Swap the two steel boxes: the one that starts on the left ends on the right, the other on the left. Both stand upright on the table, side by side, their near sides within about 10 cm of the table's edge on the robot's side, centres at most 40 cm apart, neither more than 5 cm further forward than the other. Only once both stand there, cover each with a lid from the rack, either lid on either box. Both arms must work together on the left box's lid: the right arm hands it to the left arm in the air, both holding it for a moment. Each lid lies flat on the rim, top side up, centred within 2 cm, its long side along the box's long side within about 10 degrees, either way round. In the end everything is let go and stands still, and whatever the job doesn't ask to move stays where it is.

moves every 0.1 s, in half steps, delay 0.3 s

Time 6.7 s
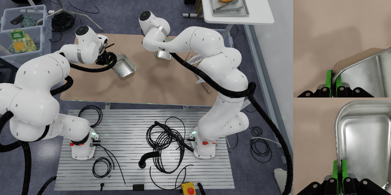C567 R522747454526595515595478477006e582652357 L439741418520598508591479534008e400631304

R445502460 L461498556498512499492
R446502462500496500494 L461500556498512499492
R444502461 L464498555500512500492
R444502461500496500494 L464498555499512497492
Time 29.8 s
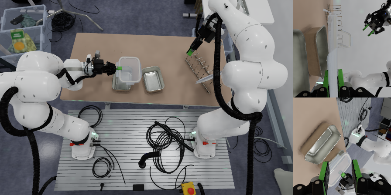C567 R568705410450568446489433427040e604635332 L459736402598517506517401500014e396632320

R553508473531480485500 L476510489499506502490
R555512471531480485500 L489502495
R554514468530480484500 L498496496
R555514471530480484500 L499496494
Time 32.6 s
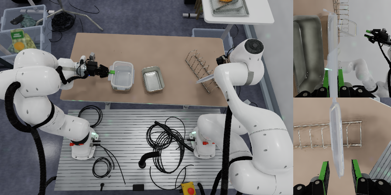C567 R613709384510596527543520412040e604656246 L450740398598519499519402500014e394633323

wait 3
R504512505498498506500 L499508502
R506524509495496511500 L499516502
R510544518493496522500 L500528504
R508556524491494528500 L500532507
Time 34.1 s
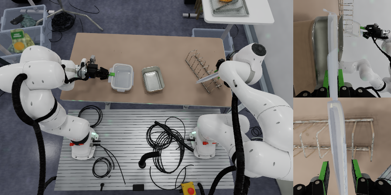C567 R616730392490597521543523413039e609645260 L448747399598519499519402500014e396635331

R490492512499502502482 L482502502500500500507
R493492507499502502486 L482504502
R495480504498500499486 L486502503500502500540
R493468503498500499486 L490502501501502498540
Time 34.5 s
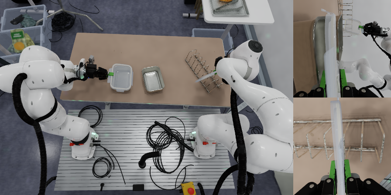C567 R613730396490597521543523413014e610642265 L446747398598519499519402500021e395636331

R493444503492502497490 L494504501500500500540
R493430503488502497490 L494506501500500500536
R492422505486500496490 L490502501500500500527
R494426506488500497490 L487502501500500500517
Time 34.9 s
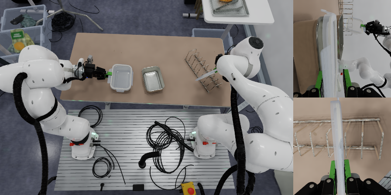C567 R613724397492598519542521412014e610641267 L444748399598519499519402500043e394636332

R494438501491502496490 L486500500500500500507
R494442501492502497490 L471488500
R494448501492500497490 L456476502
R497468501 L456454502
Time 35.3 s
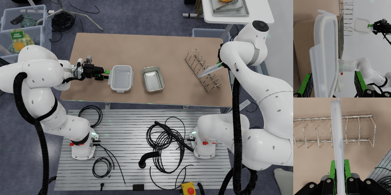C567 R613709398495599511543512410014e609639270 L442748399598519499519402500070e394636331

R496488500 L474450500
R497502498 L488454500
R496498500 L489472498
R496496500 L491478499
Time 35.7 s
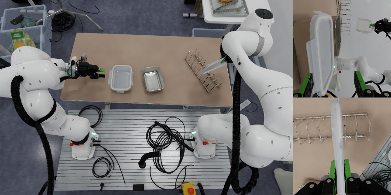C567 R613703398496600508543509410014e608637273 L435741399598519499519402500070e392635328

R496496500 L494478498
R497498498 L494478501
L493484500
L496488500
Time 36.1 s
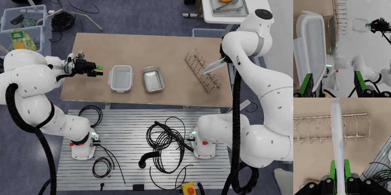C567 R612703398496600508543509410014e608637273 L433734399598519499519402500070e390633321

L496486500
L496484500
L496486500
L497492501
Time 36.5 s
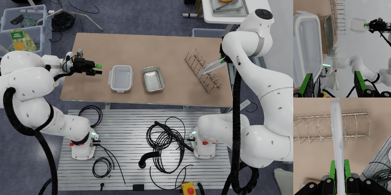C567 R612703398496600508543509410014e608637273 L432730399598519499519402500070e390632318

hold
hold
hold
hold
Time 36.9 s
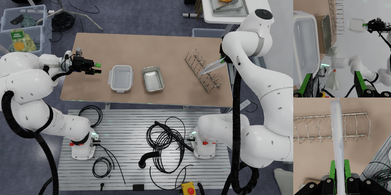C567 R612703398496600508543509410014e608637273 L432728399598519499519402500070e390632316

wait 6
R490500501497504498490
R478500500492510497490
R456500502484520495490
R443498503480526494490
R433498504478528493490
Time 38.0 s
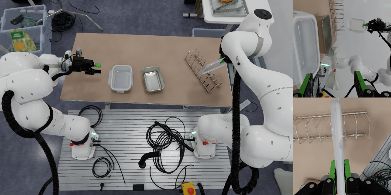C567 R610703398497600506539506408014e607637275 L431728399598519499519402500070e390632316

R434500502477530495490
R436502504474532495490
R435504505474532495490
R435504505475530498490
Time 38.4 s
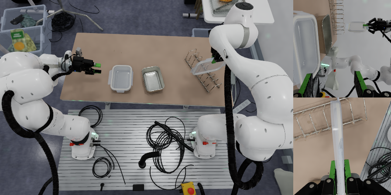C567 R596703397501600491519491402014e604633285 L431728399598519499519402500070e390632316

R435506501476530501490
R437508502476532504490
R437510505476532504490
R437512505476530504490
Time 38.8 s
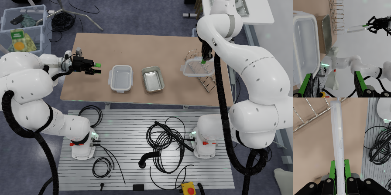C567 R582705397498596473496473404014e601631298 L431728399598519499519402500070e390632316

R438514503475530505490
R438516503476532508490
R440518504477532509490
R443520503479530510490
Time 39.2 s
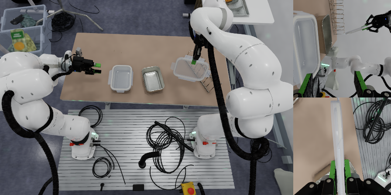C567 R568708397487590458475456414014e600630310 L431728399598519499519402500070e390632316

R441522502479530510490
R445524505480532513490
R445528505480532513490
R448530502480532516490
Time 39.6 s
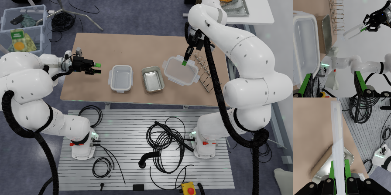C567 R556712397470581449460441430014e600631318 L431728399598519499519402500070e390632316

R447530504482530517490
R450530503484532518490
R452532504485532516490
R453534503485532519490
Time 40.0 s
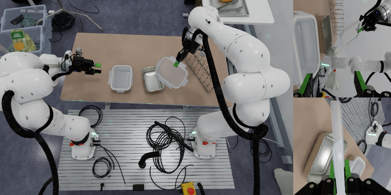C567 R544718398450569447453427450014e600632323 L431728399598519499519402500070e390632316

R455536504487532520490
R459536504489532521490
R465536503490530520490
R479522503494518513490
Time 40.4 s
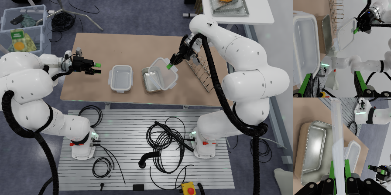C567 R534724398430555454454416470014e600632324 L431728399598519499519402500070e390632316

R483520504497516512490
R482518505496518514490
R483526501496518514490
R489520502497512508490
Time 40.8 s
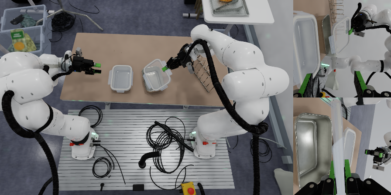C567 R529729398419545463459411481014e600632325 L431728399598519499519402500070e390632316

R490510505498510506490
R491510503498510506490
R492514502499510509490
R491514503499510509490
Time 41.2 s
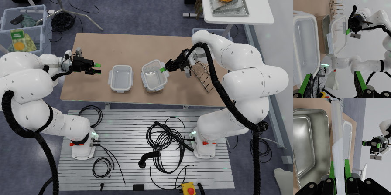C567 R526733399412538471464407489014e600633325 L431728399598519499519402500070e390632316

R493512503498508506490
R494510501500506504490
R496504502
R496504502
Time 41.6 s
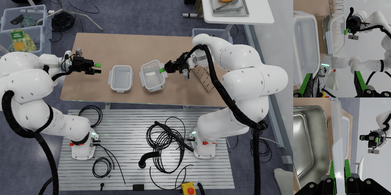C567 R524736399408532478469405493014e600633326 L431728399598519499519402500070e390632316

R498504503
R498502503
hold
hold
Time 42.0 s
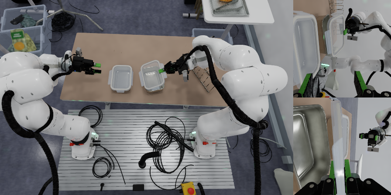C567 R524736399407531479470405493014e600633327 L431728399598519499519402500070e390632316

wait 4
R498508499
R498514496497498501490
R498524496
R498528499
R502524501
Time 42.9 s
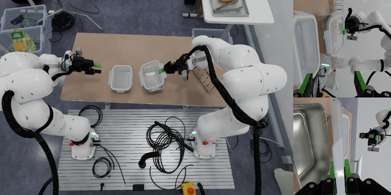C567 R523738399407531479470405494014e599633328 L431728399598519499519402500070e390632316

R504518500
R511508502
R515506503
R513502501
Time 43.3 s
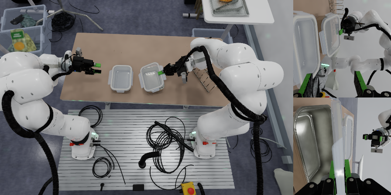C567 R523743399407531478470405494014e599635332 L431728399598519499519402500070e390632316

R512502500
R509502501498498499514
R511502502498498499507
R517502504498498499507
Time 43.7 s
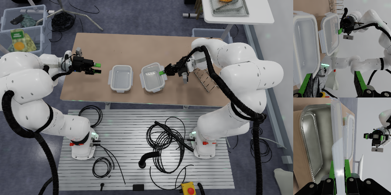C567 R525743399407530478470405494014e600635333 L431728399598519499519402500070e390632316

R522500502
R521504501500500500540
R516510501500500500540
R510516499500500500540
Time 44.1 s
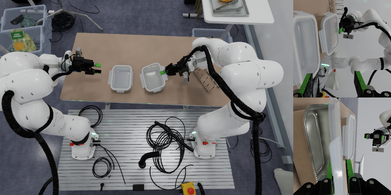C567 R528744400408531477470405494021e600635334 L431728399598519499519402500070e390632316

R512518500500500500537
R511518502500498500529
R511516502500498500520
R526506505500498500511
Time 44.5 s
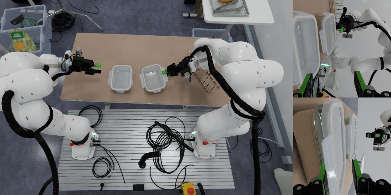C567 R530746400407531478470405494050e601636336 L431728399598519499519402500070e390632316

R541494507
R548464510
R543442507
R532420502
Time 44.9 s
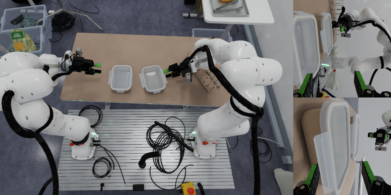C567 R535748402408531478470405494070e602636337 L431728399598519499519402500070e390632316

R524416499
R514442497
R508470498
R504494498
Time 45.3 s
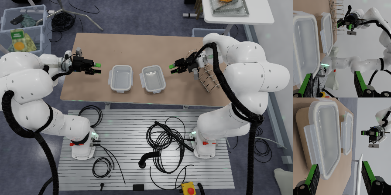C567 R542733404407530478470405493070e604634330 L431728399598519499519402500070e390632316

R504498498
R504500498
R504500498
R504500498
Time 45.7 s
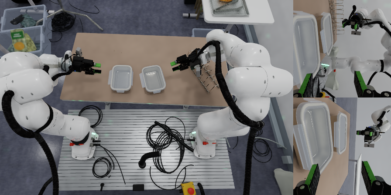C567 R542729404408531477470405494070e604633326 L431728399598519499519402500070e390632316

R504500498
hold
hold
hold
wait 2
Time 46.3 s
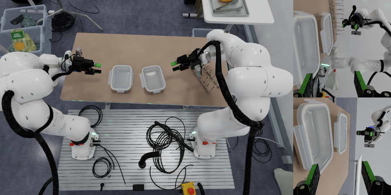C567 R543729403408531477470405494070e604633326 L431728399598519499519402500070e390632316

hold
hold
hold
hold
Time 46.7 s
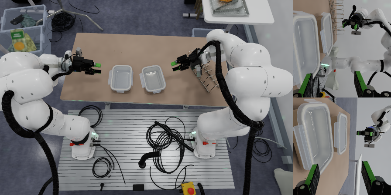C567 R543729403408531477470405494070e604633326 L431728399598519499519402500070e390632316

hold
hold
hold
hold
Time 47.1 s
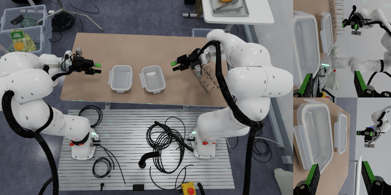C567 R543729403408531477470405494070e604633326 L431728399598519499519402500070e390632316

done
